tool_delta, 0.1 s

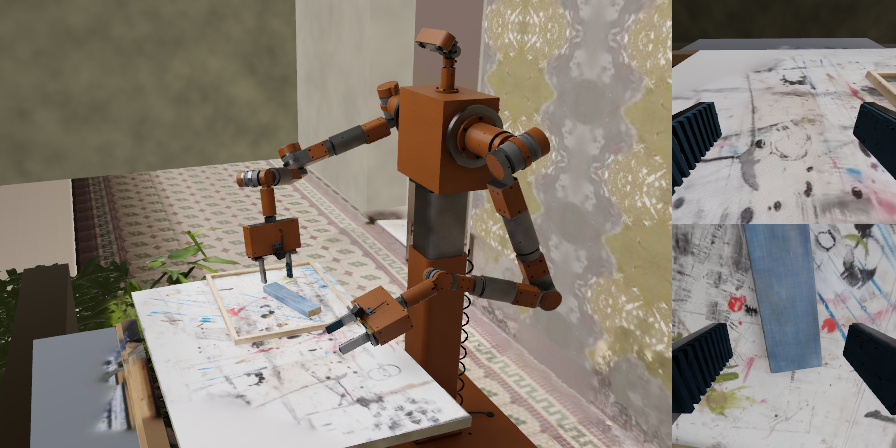R -172 808 1771, 10 98 -19, -85 -2 -53, 75. L 5 782 1368, -88 36 -32, -34 0 94, 88. Camera 864, 0 34 94, 100 0 0

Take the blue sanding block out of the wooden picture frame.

R515504509506495484501 L502503500500500500500
